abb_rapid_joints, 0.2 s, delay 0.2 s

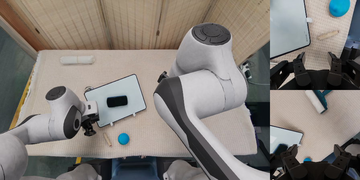R joints 16 -41 -3 -151 -2 110 14, 324 -176 332, -1 0 -100, -70 -71 1, 80. L joints -10 -20 3 -173 -12 141 34, 246 197 104, -22 -12 -97, -94 -23 24, 50. Camera 130 -30 870, 38 0 -92, -4 -100 -1
T_ROB_R: MoveAbsJ [16.0,-40.8,-2.7,-151.2,-1.9,110.2,14.3], vmax, fine, tool0;
T_ROB_R: g_MoveTo 79.9;
T_ROB_L: MoveAbsJ [-9.6,-20.2,2.6,-173.3,-12.0,141.0,33.9], vmax, fine, tool0;
T_ROB_L: g_MoveTo 50.2;

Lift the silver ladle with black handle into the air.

T_ROB_R: g_MoveTo 80.4;
T_ROB_L: MoveAbsJ [-10.5,-22.5,7.4,-173.8,-4.8,142.5,58.7], vmax, fine, tool0;
T_ROB_L: g_MoveTo 50.3;
